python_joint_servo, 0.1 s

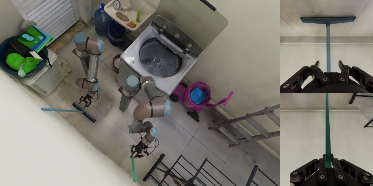R joints -45 -45 122 -216 -126 28, -452 -721 906, -85 -2 -52, 1 -100 2, 22. L joints 298 49 56 -257 -115 13, -377 72 332, -91 -1 -41, 0 -100 1, 74. Camera -504 -521 2448, 33 7 -94, 63 -76 16
right.servo_j([-0.779, -0.787, 2.128, -3.776, -2.201, 0.496])
right.gripper.move(0.022)
left.servo_j([5.201, 0.851, 0.976, -4.493, -2.008, 0.232])
left.gripper.move(0.074)

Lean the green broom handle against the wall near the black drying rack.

right.servo_j([-0.781, -0.784, 2.129, -3.780, -2.199, 0.492])
right.gripper.move(0.000)
